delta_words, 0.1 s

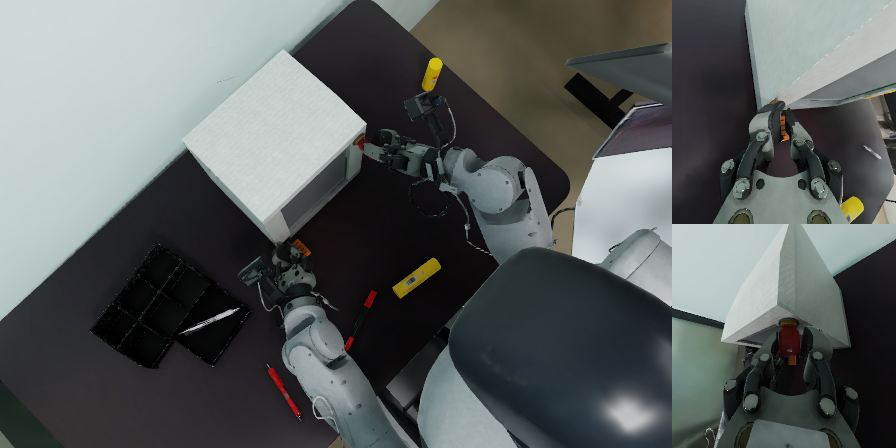R 64 1049 351, -84 36 39, 53 69 50, 30. L -101 1255 195, -24 47 85, 72 -50 48, 0. Camera 1334, 0 98 19, 100 0 0

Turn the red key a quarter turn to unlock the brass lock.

R left 1 near 1 tipnear 6 ccw 1 tipleft 7 close 30 L right 0 tipaway 0
